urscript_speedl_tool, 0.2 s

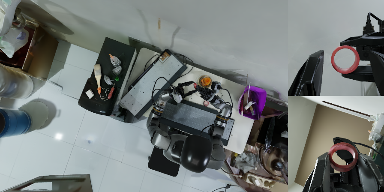R 272 1008 166, -80 -34 49, -15 91 38, 28. L 257 1005 165, 86 -45 24, 44 43 -79, 46. Camera 1243, -1 99 11, 100 1 0

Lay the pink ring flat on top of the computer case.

speedl(in_tool([0.001, 0.002, -0.001, 0.00, 0.00, 0.00]), a=5) # right
rq_move(255) # right
speedl(in_tool([-0.003, -0.001, -0.001, 0.03, 0.04, -0.03]), a=5) # left
rq_move(254) # left
